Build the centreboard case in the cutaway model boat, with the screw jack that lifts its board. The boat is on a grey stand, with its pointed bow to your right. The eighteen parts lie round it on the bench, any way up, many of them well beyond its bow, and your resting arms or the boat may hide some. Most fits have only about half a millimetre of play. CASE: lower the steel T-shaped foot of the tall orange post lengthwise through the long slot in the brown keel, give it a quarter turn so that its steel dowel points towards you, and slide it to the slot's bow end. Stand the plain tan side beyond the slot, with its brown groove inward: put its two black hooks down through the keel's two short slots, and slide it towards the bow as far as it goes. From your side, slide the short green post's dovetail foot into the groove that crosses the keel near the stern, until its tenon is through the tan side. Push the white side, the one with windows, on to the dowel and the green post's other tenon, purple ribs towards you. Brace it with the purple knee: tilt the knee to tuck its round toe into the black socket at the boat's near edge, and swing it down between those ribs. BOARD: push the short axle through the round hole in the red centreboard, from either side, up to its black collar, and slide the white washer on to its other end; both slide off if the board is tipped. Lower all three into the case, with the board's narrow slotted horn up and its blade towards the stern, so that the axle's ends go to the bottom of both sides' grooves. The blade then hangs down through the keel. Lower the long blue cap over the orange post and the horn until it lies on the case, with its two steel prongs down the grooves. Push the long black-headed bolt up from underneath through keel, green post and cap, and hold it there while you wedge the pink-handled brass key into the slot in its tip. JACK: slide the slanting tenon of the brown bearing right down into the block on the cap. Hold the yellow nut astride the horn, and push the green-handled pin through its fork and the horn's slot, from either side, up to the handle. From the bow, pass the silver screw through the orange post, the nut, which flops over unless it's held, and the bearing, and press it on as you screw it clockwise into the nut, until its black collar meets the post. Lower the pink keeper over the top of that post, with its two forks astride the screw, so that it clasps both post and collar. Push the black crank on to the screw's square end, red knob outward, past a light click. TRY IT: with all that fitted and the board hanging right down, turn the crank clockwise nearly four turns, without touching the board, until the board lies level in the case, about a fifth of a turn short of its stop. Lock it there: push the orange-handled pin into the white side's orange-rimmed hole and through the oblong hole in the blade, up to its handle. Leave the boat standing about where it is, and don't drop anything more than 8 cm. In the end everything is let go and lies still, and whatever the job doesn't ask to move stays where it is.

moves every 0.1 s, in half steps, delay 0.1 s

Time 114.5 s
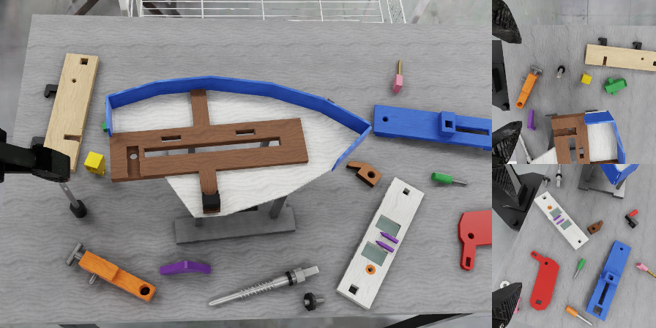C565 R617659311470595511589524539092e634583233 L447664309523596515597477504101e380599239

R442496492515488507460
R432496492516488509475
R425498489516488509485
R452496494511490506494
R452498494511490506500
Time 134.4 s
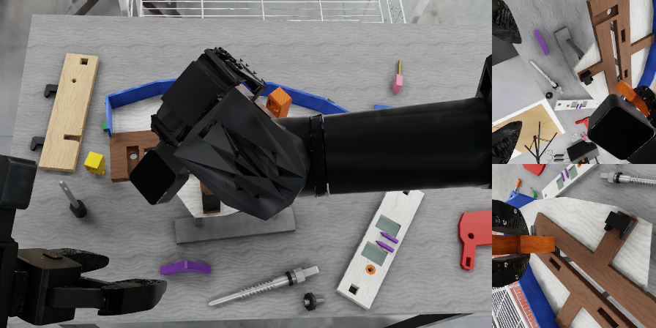C565 R524664335539585534434500575025e575592288 L486664283568569524572442462101e374599222

R502500498500522498490
R502500498500522500490
R502500498498520500490
R502500498498520498490
R502500498500522498490
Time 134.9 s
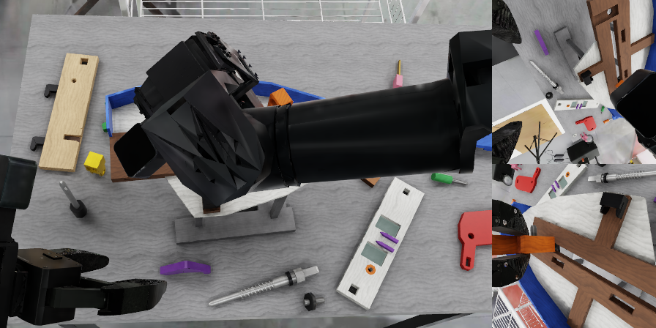C565 R524664334545585526450500586025e566587289 L486664283568569524572442462101e374599222

R500500498500522498490
R500500498498522498490
R502500498498522500490
R502502498500522500490
R500502498500522500490e464484497
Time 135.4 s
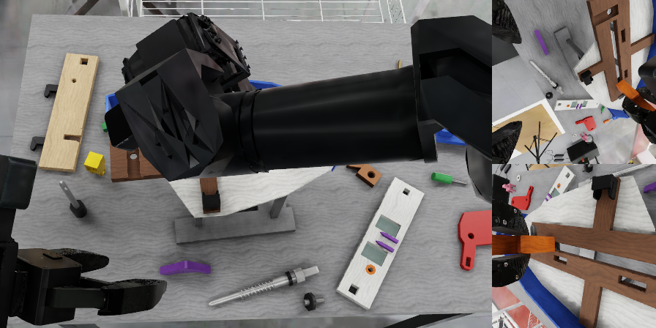C565 R524664334550585516468501595025e558584290 L486664283568569524572442462101e374599222

R500500498498520498490e462484496
R503500496498520498490
R503502496500522500490
R504502499500514500490
R506502499e484480497
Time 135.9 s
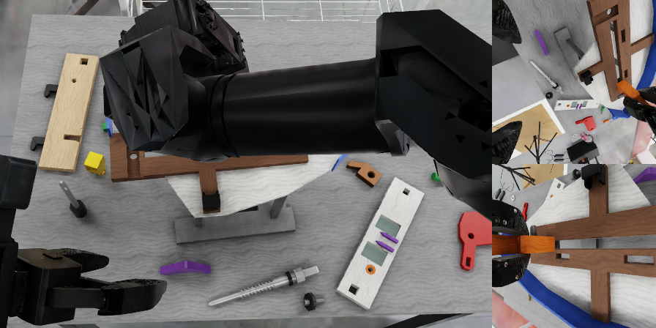C565 R525664334552585507485500599025e551582289 L486664283568569524572442462101e374599222

R506502499e489474496
R508500500
R508502500
R504502499
R504502499
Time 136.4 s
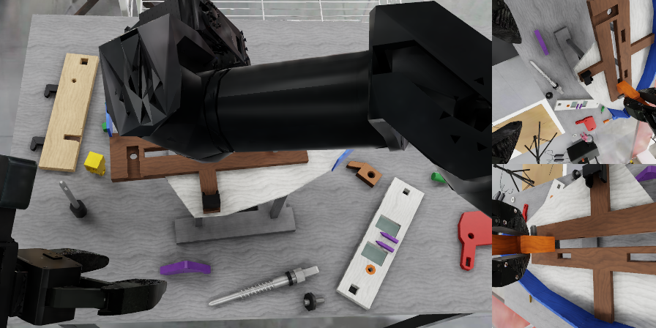C565 R526664334552585507486500599025e549579288 L486664283568569524572442462101e374599222

R504502499
R504502499
R502502498
R502502498
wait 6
R506500499
R508500500
R508500502500500498490
R508500502e491486496
R508500502e491482496
R507500504501500496490
R504500503
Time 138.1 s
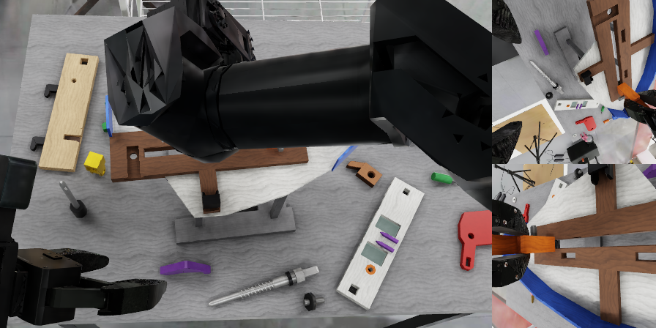C565 R528664334553585507487500599025e549577288 L486664283568569524572442462101e374599222

hold
hold
hold
R502500500500498500514
R502500500502500500510
R500500500500500500508
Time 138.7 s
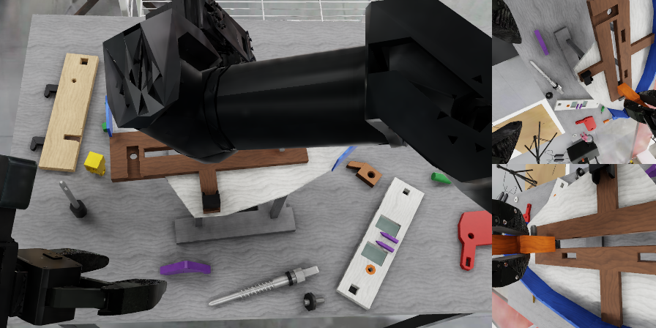C565 R528664335554584507486500599028e549577288 L486664283568569524572442462101e374599222

R494498499
R494498499
R494498499
R494498499
R490490500
R486484499
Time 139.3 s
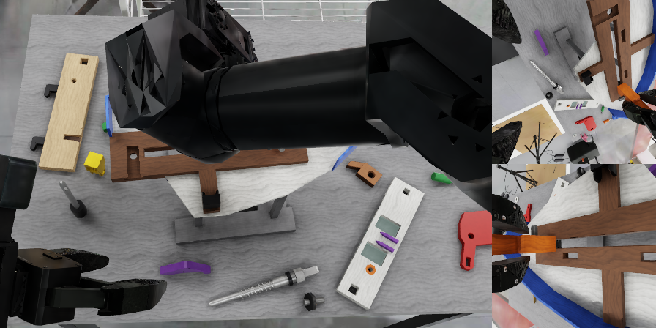C565 R528664334554584507487501599033e549577288 L486664283568569524572442462101e374599222

R482476500
R480472498
R478470500
R478470500
R486484499
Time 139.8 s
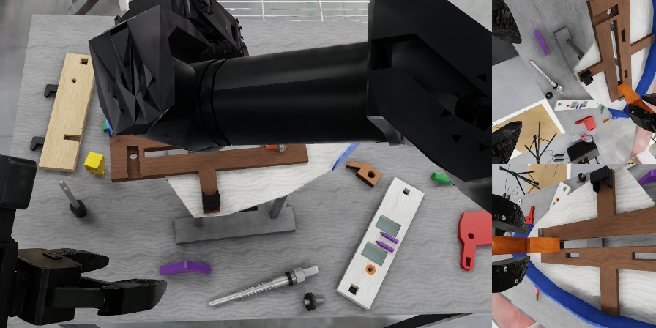C565 R525658334554584507486501599033e548577288 L486664283568569524572442462101e374599221

R494496499
hold
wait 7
R500470502 L494494509509500504500
R500440502 L488488518521500506500
R505410507 L479480531535502509477
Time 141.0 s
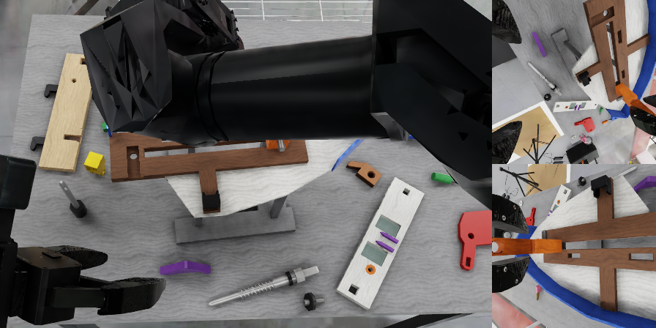C565 R523653334553584506486501599033e549574287 L485663285567569527573446459101e374598221

R511400506 L474476538540506512477
R546410524502498492500 L467476550547512518480
R578426536500496488500 L463476560553516521488
R601458543498500489500 L461482563552522523500
R605478546497500493500e547468489 L459488563550526525500
